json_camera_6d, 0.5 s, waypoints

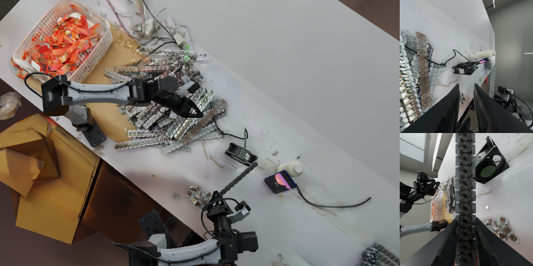R 64 223 1108, -9 -76 65, 45 55 71, 30. L -6 -70 1150, 82 37 44, 37 25 -89, 27. Camera 1323, 0 -16 -99
{"right": {"position": [0.064, 0.223, 1.108], "rotation": [0.890, -0.353, -0.288, 0.447, 0.550, 0.705], "gripper": 0.030}, "left": {"position": [-0.006, -0.070, 1.150], "rotation": [0.439, -0.896, -0.072, 0.368, 0.253, -0.895], "gripper": 0.027}}

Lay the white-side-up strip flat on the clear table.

{"right": {"position": [0.090, 0.294, 1.123], "rotation": [0.826, -0.474, -0.305, 0.562, 0.652, 0.509], "gripper": 0.000}, "left": {"position": [0.000, -0.094, 1.197], "rotation": [0.451, -0.880, -0.148, 0.595, 0.420, -0.685], "gripper": 0.026}}
